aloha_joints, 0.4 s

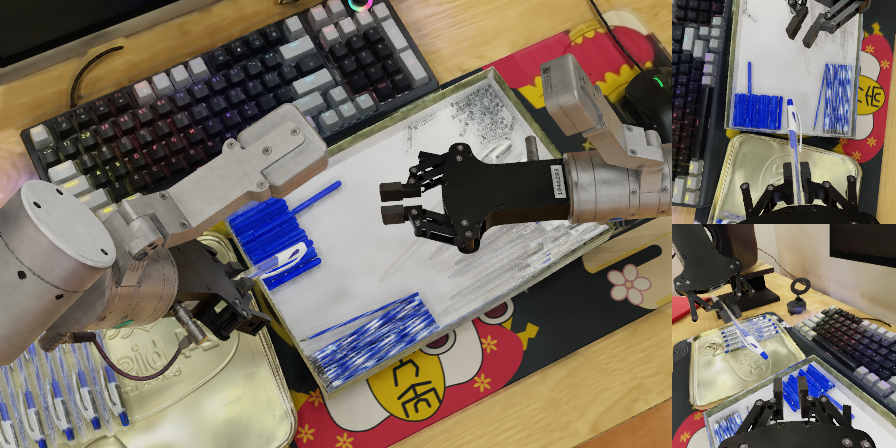R joints 1 39 -13 -93 36 3 56, 419 -114 121, 37 92 -13, 92 -38 -9, 14. L joints -73 44 78 -109 -51 63 -29, 400 35 147, 17 -43 -89, -97 -25 -6, 8. Camera 136 67 828, 37 -16 -91, -40 -91 0
[-1.282, 0.764, 1.357, -1.905, -0.885, 1.094, -0.499, 0.11, 0.016, 0.683, -0.225, -1.615, 0.623, 0.051, 0.986, 0.19]

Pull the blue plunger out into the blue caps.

[-1.530, 0.666, 1.550, -1.764, -0.792, 0.978, -0.786, 0.00, 0.166, 0.624, -0.309, -1.442, 0.621, -0.054, 1.180, 0.19]
